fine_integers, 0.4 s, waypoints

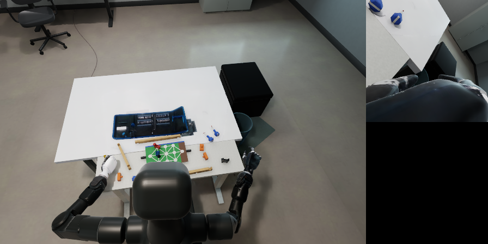R 454 -494 135, 92 14 -37, 38 -55 74, 28, tips -33 87 168, -36 138 179, -33 94 115, -52 94 112, -70 99 108. L 442 416 51, 67 56 -49, 63 -77 -2, 15, tips 4 93 163, 5 134 174, 14 99 111, 32 102 111, 50 107 111. Camera -87 -48 1237, 57 -3 -82, -3 -100 2
45405,-49421,13516,19730,11708,14445,2798,-3316,8694,16762,-3610,13807,17862,-3320,9375,11526,-5185,9441,11248,-7013,9859,10846,44164,41550,5085,-23013,-8010,-13392,1454,355,9268,16308,538,13385,17437,1352,9896,11125,3209,10241,11090,4955,10701,11052

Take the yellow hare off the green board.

45402,-49430,13496,19720,11709,14435,3344,-3312,8739,16750,-3605,13728,17847,-3320,9375,11526,-5185,9441,11248,-7013,9859,10846,43948,41828,3203,-22972,-8457,-13265,625,355,9267,16308,538,13383,17436,1352,9896,11125,3209,10241,11090,4954,10701,11050
